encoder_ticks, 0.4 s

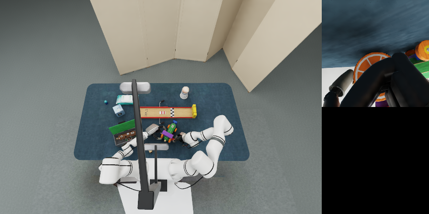R joints 53 -81 11 -120 23 55 -15, 226 -115 44, 0 91 -42, 55 -35 -76, 22, tips -17 97 116, -34 122 143, -32 80 87, -42 81 67, -56 83 55. L joints -3 -126 -47 -64 13 -31 113, 278 -24 44, -36 -80 -48, 85 -49 18, 72, tips -2 82 133, 11 148 146, 18 80 84, 35 78 77, 50 82 63. Camera -43 -29 1260, 43 1 -90, -2 -100 -2
2648,1127,2173,678,2310,2674,1876,22,-17,97,116,-34,122,143,-32,80,87,-42,81,67,-56,83,55,2012,610,1512,1317,2192,1696,3338,72,-2,82,133,11,148,146,18,80,84,35,78,77,50,82,63

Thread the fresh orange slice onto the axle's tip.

2648,1127,2173,678,2310,2674,1876,4,-17,96,117,-34,121,143,-32,80,87,-42,81,67,-56,83,55,2014,611,1513,1311,2193,1701,3337,88,-2,82,133,11,149,146,18,80,84,35,78,77,50,82,63
